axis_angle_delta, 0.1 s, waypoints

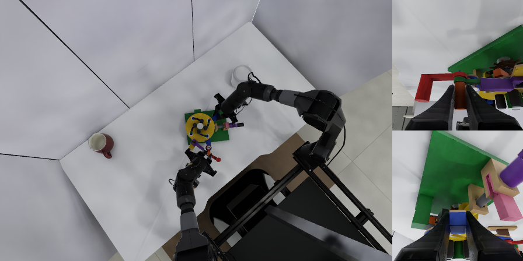R 375 -92 89, 8 50 -86, -99 12 -2, 18. L 271 54 113, 11 -63 -77, 98 18 -1, 13. Camera 240 140 1022, 15 -12 -98, -63 -78 0

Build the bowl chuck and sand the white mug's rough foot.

right position: -0.1 0.0 0.0; rotation: 0.21 0.97 -0.14 0.6; gripper: 0.8
left position: 0.0 0.0 0.0; rotation: 0.90 -0.41 -0.12 0.9; gripper: 2.8
